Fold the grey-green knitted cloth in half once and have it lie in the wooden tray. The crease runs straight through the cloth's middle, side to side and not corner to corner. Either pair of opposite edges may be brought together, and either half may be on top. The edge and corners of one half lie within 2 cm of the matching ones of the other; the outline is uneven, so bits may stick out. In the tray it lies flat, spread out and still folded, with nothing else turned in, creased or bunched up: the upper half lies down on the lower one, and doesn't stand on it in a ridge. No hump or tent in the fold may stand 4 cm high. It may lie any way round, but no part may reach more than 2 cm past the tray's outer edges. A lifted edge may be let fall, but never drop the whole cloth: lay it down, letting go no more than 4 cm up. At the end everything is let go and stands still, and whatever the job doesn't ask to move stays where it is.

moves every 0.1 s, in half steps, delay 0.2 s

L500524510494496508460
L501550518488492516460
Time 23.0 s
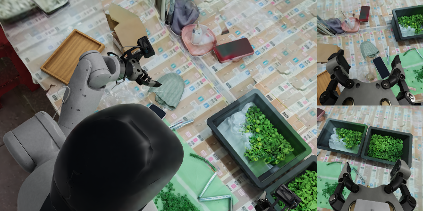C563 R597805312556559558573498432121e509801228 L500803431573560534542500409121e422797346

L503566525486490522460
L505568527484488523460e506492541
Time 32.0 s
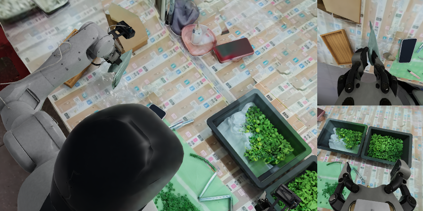C563 R597805312556559558573498432121e509801228 L463821453517594529571509431009e395770381

L454496507e460462496
L456498517e465456503
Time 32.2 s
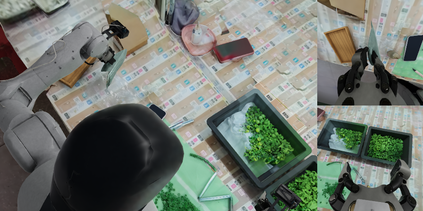C563 R597805312556559558573498432121e509801228 L454821454514594530570511430009e389765381

L442498528503502505493
L427500534505500507493
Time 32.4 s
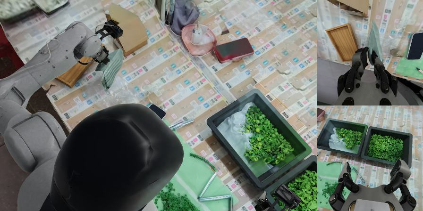C563 R597805312556559558573498432121e509801228 L451821455515594530570511430009e385762380

L457498522
L459500529503500502493e486472504
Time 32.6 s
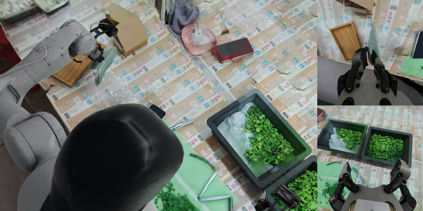C563 R597805312556559558573498432121e509801228 L445821457513594531570513430009e383760380

L451500540505502504493e488468509
L433500549505500507493
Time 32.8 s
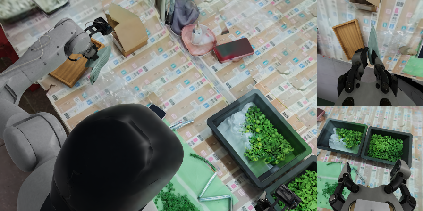C563 R597805312556559558573498432121e509801228 L440822459513594531569514429009e381758379

L461500530
L462500532505498504493
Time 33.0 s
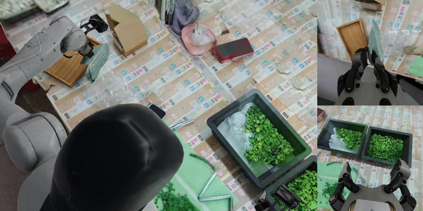C563 R597805312556559558573498432121e509801228 L435822463512594532569516429009e381756380

L452500541505500504493
L436502549503500505493
